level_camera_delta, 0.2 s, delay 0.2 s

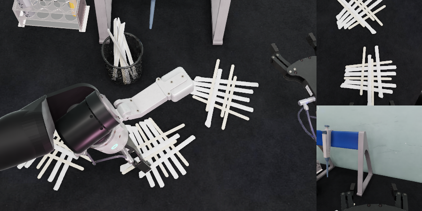R 268 650 398, -33 10 94, 94 1 33, 71. L -28 772 223, 24 96 12, 53 -3 -84, 71. Camera 855, 2 93 38, 100 -2 0

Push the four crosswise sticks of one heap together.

R515500499501504500501 L504508499497501509501
